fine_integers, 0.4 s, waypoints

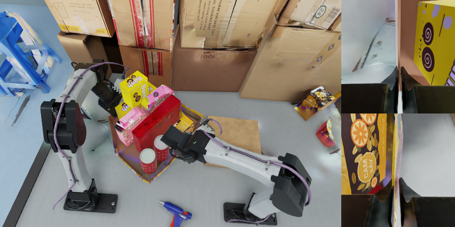R 201 -30 107, 49 -2 -87, -55 -78 -29, 6. L 355 270 97, -1 -39 -92, -61 -72 31, 3. Camera -98 15 901, 51 1 -86, 6 -100 3
20106,-3013,10742,-27408,9651,-7280,564,35474,26971,9652,26026,-8979,1683,262

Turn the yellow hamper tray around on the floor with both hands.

20216,-3403,10863,-27465,9591,-7474,0,34866,27093,9663,26131,-8767,1298,0
